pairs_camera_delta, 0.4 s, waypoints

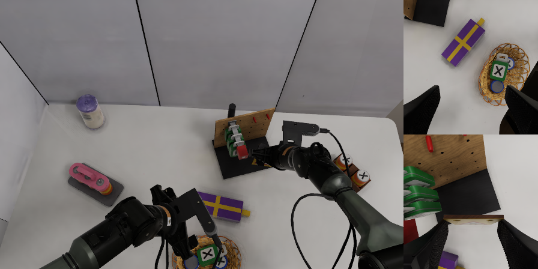R 189 59 889, -17 2 98, 98 14 17, 65. L -40 197 739, 32 24 92, 46 81 -37, 86. Camera 942, -1 -46 -89

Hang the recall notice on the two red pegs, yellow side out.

R: position x=-6 y=-58 z=+4 rotation rx=+16.7 ry=+3.0 rz=-17.9 grip=-40 | L: rotation rx=+0.1 ry=+0.1 rz=+0.0 grip=+1
